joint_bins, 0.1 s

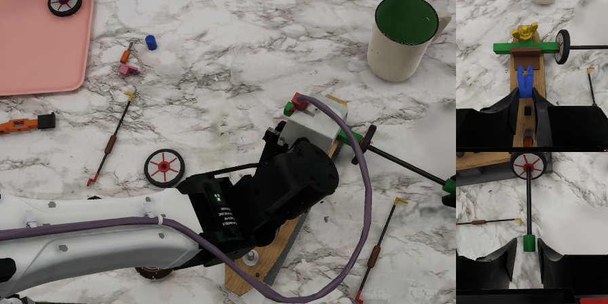R joints -29 93 43 -53 -61 -96, 237 -291 63, 34 81 -47, 88 -46 -15, 33. L joints -67 100 55 9 -32 -20, 260 -64 98, 77 -40 -50, -46 -89 -1, 19. Camera 1 -1 697, 41 6 -91, 4 -100 -5

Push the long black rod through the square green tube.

128 128 128 129 128 128 100 128 128 128 128 128 128 14
